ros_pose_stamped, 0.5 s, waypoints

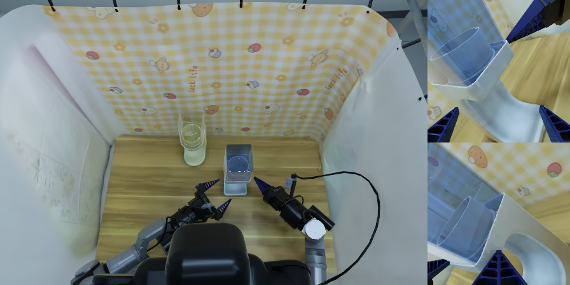R 373 -213 182, 80 58 -16, 30 -62 -73, 0. L 336 -82 161, 57 -81 -15, -77 -46 -44, 91. Camera 74 -40 1283, 39 -1 -92, -5 -100 -1
right_pose: {position: {x: 0.3733, y: -0.2128, z: 0.1823}, orientation: {x: -0.758, y: 0.077, z: -0.483, w: 0.431}}
right_gripper: {position: 0.0000}
left_pose: {position: {x: 0.3358, y: -0.0819, z: 0.1614}, orientation: {x: 0.578, y: -0.493, z: 0.630, w: 0.159}}
left_gripper: {position: 0.0910}

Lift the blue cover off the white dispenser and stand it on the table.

right_pose: {position: {x: 0.3764, y: -0.2177, z: 0.2013}, orientation: {x: -0.740, y: 0.109, z: -0.469, w: 0.469}}
left_pose: {position: {x: 0.3447, y: -0.0595, z: 0.1990}, orientation: {x: 0.626, y: -0.389, z: 0.612, w: 0.286}}
left_gripper: {position: 0.0631}
